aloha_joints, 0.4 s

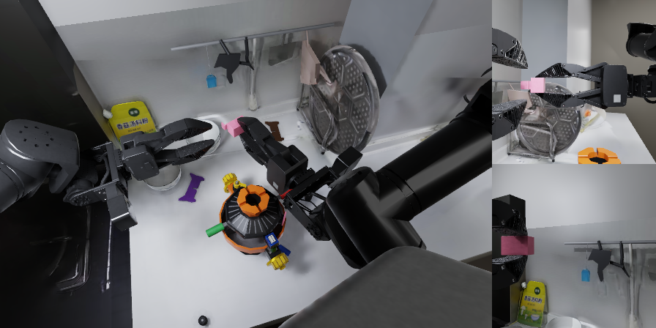R joints -113 -33 113 -139 115 -68 67, 519 -12 337, 93 38 -1, -1 0 -100, 26. L joints -118 42 -141 -74 -12 -54 48, 512 60 339, 13 -99 0, 0 0 -100, 43. Camera 143 81 766, 54 -15 -83, -26 -97 0
[-2.059, 0.731, -2.467, -1.292, -0.215, -0.937, 0.831, 0.46, -1.978, -0.579, 1.970, -2.426, 2.000, -1.190, 1.174, 0.28]

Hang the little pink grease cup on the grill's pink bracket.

[-2.047, 0.699, -2.464, -1.278, -0.192, -0.938, 0.825, 0.46, -1.978, -0.579, 1.970, -2.426, 2.002, -1.190, 1.174, 0.00]
